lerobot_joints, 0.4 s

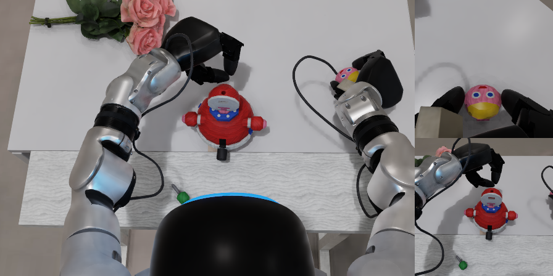R joints -65 -33 68 54 56 31 -46, 419 -219 43, 53 36 -77, 68 -72 12, 43, tips -11 51 128, -16 103 125, -48 36 55. L joints -67 21 -35 59 27 -32 -4, 385 7 133, -19 -52 -83, 63 -72 30, 0, tips 14 82 119, 14 87 124, 51 47 52. Camera -1 2 845, 35 5 -93, -1 -100 -6
{"right_j1.pos": -65.0, "right_j2.pos": -32.8, "right_j3.pos": 68.5, "right_j4.pos": 53.8, "right_j5.pos": 55.9, "right_j6.pos": 30.7, "right_j7.pos": -46.3, "right_grip.pos": 45, "right_thumb_x.pos": -11.1, "right_thumb_y.pos": 51.0, "right_thumb_z.pos": 128.3, "right_index_x.pos": -15.7, "right_index_y.pos": 102.5, "right_index_z.pos": 125.5, "right_middle_x.pos": -47.5, "right_middle_y.pos": 36.4, "right_middle_z.pos": 55.3, "left_j1.pos": -67.4, "left_j2.pos": 21.0, "left_j3.pos": -34.9, "left_j4.pos": 58.8, "left_j5.pos": 27.3, "left_j6.pos": -31.7, "left_j7.pos": -4.0, "left_grip.pos": 0, "left_thumb_x.pos": 14.0, "left_thumb_y.pos": 82.1, "left_thumb_z.pos": 119.5, "left_index_x.pos": 14.4, "left_index_y.pos": 86.5, "left_index_z.pos": 123.8, "left_middle_x.pos": 51.4, "left_middle_y.pos": 46.8, "left_middle_z.pos": 52.1}

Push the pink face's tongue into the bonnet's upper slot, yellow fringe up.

{"right_j1.pos": -67.5, "right_j2.pos": -47.2, "right_j3.pos": 75.2, "right_j4.pos": 24.5, "right_j5.pos": 50.5, "right_j6.pos": 37.4, "right_j7.pos": -48.0, "right_grip.pos": 0, "right_thumb_x.pos": -11.1, "right_thumb_y.pos": 51.0, "right_thumb_z.pos": 128.3, "right_index_x.pos": -15.7, "right_index_y.pos": 102.5, "right_index_z.pos": 125.5, "right_middle_x.pos": -47.5, "right_middle_y.pos": 36.4, "right_middle_z.pos": 55.3, "left_j1.pos": -65.5, "left_j2.pos": 22.0, "left_j3.pos": -34.5, "left_j4.pos": 55.1, "left_j5.pos": 26.6, "left_j6.pos": -30.5, "left_j7.pos": -4.9, "left_grip.pos": 0, "left_thumb_x.pos": 14.1, "left_thumb_y.pos": 81.7, "left_thumb_z.pos": 119.6, "left_index_x.pos": 14.5, "left_index_y.pos": 87.1, "left_index_z.pos": 124.0, "left_middle_x.pos": 51.4, "left_middle_y.pos": 46.8, "left_middle_z.pos": 52.0}
